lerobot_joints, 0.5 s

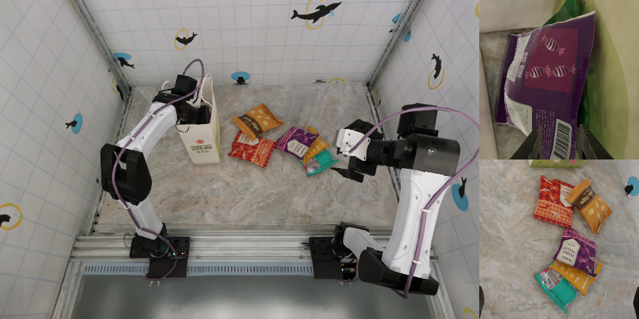R joints -13 60 91 -94 -39 -87, 182 -237 349, 49 53 -69, 87 -26 42, 96. L joints -17 104 88 -47 8 -16, 421 160 169, 41 -26 -87, -8 -96 25, 24. Camera -174 0 943, 49 3 -87, 1 -100 -3
{"right_j1.pos": -13.3, "right_j2.pos": 60.4, "right_j3.pos": 91.0, "right_j4.pos": -93.8, "right_j5.pos": -39.4, "right_j6.pos": -86.9, "right_grip.pos": 100, "left_j1.pos": -17.5, "left_j2.pos": 103.5, "left_j3.pos": 88.5, "left_j4.pos": -47.4, "left_j5.pos": 8.0, "left_j6.pos": -16.0, "left_grip.pos": 25}

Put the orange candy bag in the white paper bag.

{"right_j1.pos": -13.3, "right_j2.pos": 60.4, "right_j3.pos": 91.0, "right_j4.pos": -93.8, "right_j5.pos": -39.4, "right_j6.pos": -86.9, "right_grip.pos": 100, "left_j1.pos": -14.6, "left_j2.pos": 94.9, "left_j3.pos": 80.6, "left_j4.pos": -29.6, "left_j5.pos": 15.3, "left_j6.pos": -24.0, "left_grip.pos": 26}
